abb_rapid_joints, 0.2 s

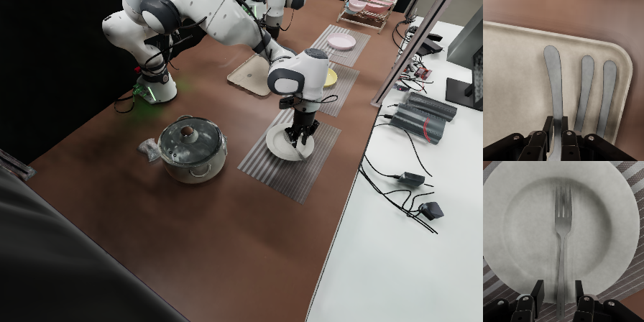R joints -16 48 24 -83 -33 132 -123, 754 -516 81, 14 -12 -98, 61 79 0, 39. L joints -11 39 -46 -116 41 138 93, 342 39 47, 0 -1 -100, -8 100 -1, 14. Camera 825 -1094 762, -28 47 -84, 86 52 0
T_ROB_R: MoveAbsJ [-16.4,47.9,23.7,-83.1,-32.7,132.0,-123.3], vmax, fine, tool0;
T_ROB_R: g_MoveTo 38.8;
T_ROB_L: MoveAbsJ [-11.3,39.0,-45.6,-115.8,41.4,138.1,93.2], vmax, fine, tool0;
T_ROB_L: g_MoveTo 13.7;

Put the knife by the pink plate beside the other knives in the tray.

T_ROB_R: MoveAbsJ [-15.9,49.2,23.1,-82.0,-32.3,132.1,-121.8], vmax, fine, tool0;
T_ROB_R: g_MoveTo 39.0;
T_ROB_L: MoveAbsJ [-11.1,40.9,-46.6,-113.2,42.9,135.5,103.3], vmax, fine, tool0;
T_ROB_L: g_MoveTo 0.0;
